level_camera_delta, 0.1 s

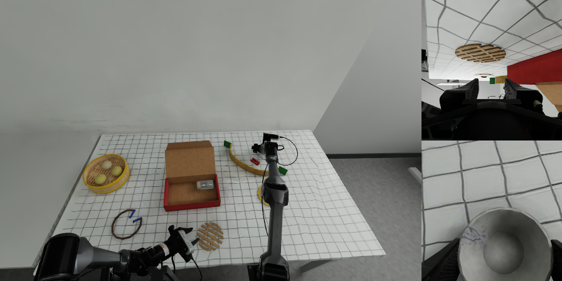R 337 881 753, 9 80 60, 99 0 -16, 70. L -57 829 237, 70 50 51, -59 -1 81, 43. Camera 910, 1 73 68, 100 -2 0

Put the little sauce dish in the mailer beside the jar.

R501495499500500499475 L500500500500500500501
